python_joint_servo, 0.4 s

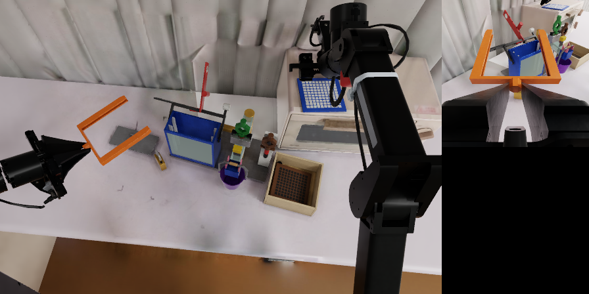R joints 3 137 136 -55 -1 -1, 592 -199 221, 54 5 -84, -9 100 0, 49. L joints 35 100 61 -42 71 -97, 348 308 220, 61 -72 -33, -76 -65 1, 15. Camera 38 2 822, 48 3 -87, 6 -100 0
right.servo_j([0.059, 2.390, 2.378, -0.964, -0.025, -0.016])
right.gripper.move(0.049)
left.servo_j([0.617, 1.739, 1.059, -0.737, 1.246, -1.692])
left.gripper.move(0.015)

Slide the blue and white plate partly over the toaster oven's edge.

right.servo_j([0.059, 2.364, 2.284, -0.876, -0.025, -0.011])
right.gripper.move(0.050)
left.gripper.move(0.000)
